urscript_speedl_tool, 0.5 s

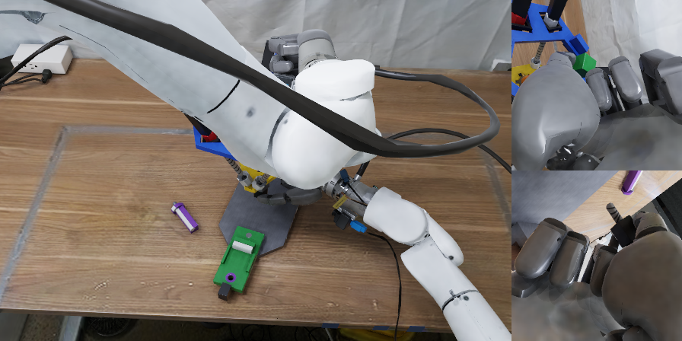R 13 746 529, -86 49 -16, 18 1 -98, 27, tips -29 -149 234, -28 -187 237, -7 -141 131, 15 -145 126, 32 -144 124. L 13 472 520, -74 48 47, 50 -6 86, 19, tips -47 146 236, -46 174 236, -18 134 146, 1 139 144, 16 150 121. Camera 853, 0 79 61, 100 -1 0

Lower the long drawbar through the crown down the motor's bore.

speedl(in_tool([0.000, -0.003, -0.002, 0.01, 0.00, 0.00]), a=5) # right
rq_move(255) # right
set_thumb([0.000, 0.000, 0.000]) # right
set_index([0.000, 0.000, 0.000]) # right
set_middle([0.000, 0.000, 0.000]) # right
set_ring([0.000, 0.000, 0.000]) # right
set_little([0.000, 0.000, 0.000]) # right
speedl(in_tool([-0.001, 0.000, 0.002, -0.96, -0.03, 0.56]), a=5) # left
rq_move(255) # left
set_thumb([0.000, 0.000, 0.000]) # left
set_index([0.000, 0.000, 0.000]) # left
set_middle([0.000, 0.000, 0.000]) # left
set_ring([0.000, 0.000, 0.000]) # left
set_little([0.000, 0.000, 0.000]) # left
